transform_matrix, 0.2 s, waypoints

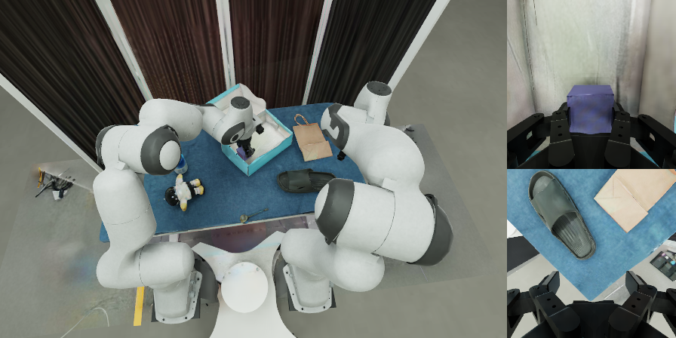R 393 -426 240, 0 0 -100, 80 -60 0, 85. L 521 -34 69, 0 0 -100, -81 -59 0, 43. Camera -137 -40 1133, 47 -3 -88, -7 -100 -1
right matrix: 0.604 0.797 -0.001 0.393 0.797 -0.604 -0.003 -0.426 -0.003 0.001 -1.000 0.240; gripper: 0.085
left matrix: 0.585 -0.811 -0.002 0.521 -0.811 -0.585 -0.003 -0.034 0.001 0.003 -1.000 0.069; gripper: 0.043

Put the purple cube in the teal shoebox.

right matrix: 0.603 0.798 -0.002 0.393 0.798 -0.603 -0.003 -0.426 -0.003 0.000 -1.000 0.240
left matrix: 0.588 -0.809 0.002 0.523 -0.809 -0.588 -0.004 -0.035 0.005 0.001 -1.000 0.058; gripper: 0.003
